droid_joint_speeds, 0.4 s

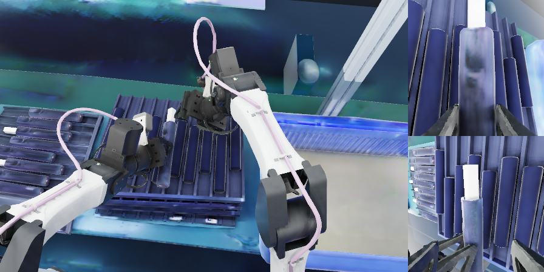R joints 20 121 107 -56 -29 28, 424 18 319, 11 57 -82, 0 -82 -57, 63. L joints -17 88 42 3 12 -37, 368 78 261, 61 -42 -67, 4 -83 56, 30. Camera 8 -46 1051, 46 3 -89, 10 -100 2

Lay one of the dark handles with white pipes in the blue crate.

[0.00, 0.00, 0.00, 0.00, 0.00, 0.00, 0.30, 0.00, 0.00, 0.00, 0.00, 0.00, -0.01, 1.00]
